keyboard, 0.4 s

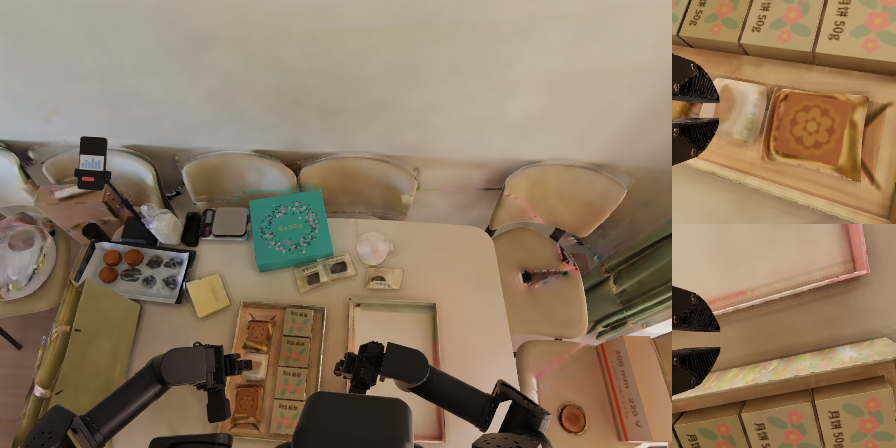R 29 1285 191, -27 96 5, -92 -27 28, 13. L -258 1281 207, 20 97 16, -97 22 -13, 13. Camera 1384, 1 88 47, 100 -1 0

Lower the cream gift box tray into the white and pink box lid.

R> a29 w4 q6 l2 z5 L> a25 f1 w4 i1 e5 j3 z7
